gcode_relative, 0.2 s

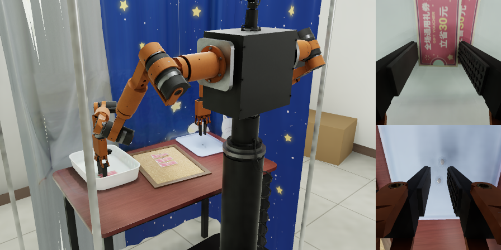R 547 -287 86, 1 -1 -100, -19 -98 1, 19. L 582 313 16, 0 0 -100, -100 10 0, 48. Camera -815 964 804, 72 -60 -34, -64 -77 0

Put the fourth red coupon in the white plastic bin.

T1 G91 G1 X0.0 Y0.0 Z0.0 A0.0 B0.0 C0.0 S20.7
T2 G91 G1 X0.2 Y-0.3 Z0.3 A0.2 B0.1 C0.3 S43.6
